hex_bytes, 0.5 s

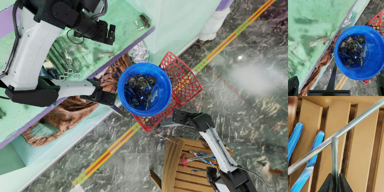R 537 1064 -314, 39 92 5, -4 6 -100, 9. L -162 426 363, 9 88 46, 97 2 -23, 98. Camera 1136, 2 97 26, 100 -2 0

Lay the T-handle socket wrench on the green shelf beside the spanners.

B832D34F07C4803862FFF800800800800800800000
